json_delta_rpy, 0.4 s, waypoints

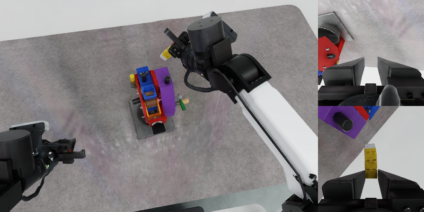R 505 -106 299, 78 19 -60, 35 65 67, 22. L 324 216 208, 56 -22 -80, 19 97 -14, 22. Camera 162 1 748, 38 -6 -92, -16 -99 0

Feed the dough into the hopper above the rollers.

{"right": {"position": {"x": -34.2, "y": 31.5, "z": 22.0}, "rotation": {"roll": -10.7, "pitch": -6.6, "yaw": 15.9}, "grip": 0.22}, "left": {"position": {"x": 0.0, "y": 0.1, "z": 0.2}, "rotation": {"roll": 0.1, "pitch": -0.1, "yaw": 0.1}, "grip": 0.25}}
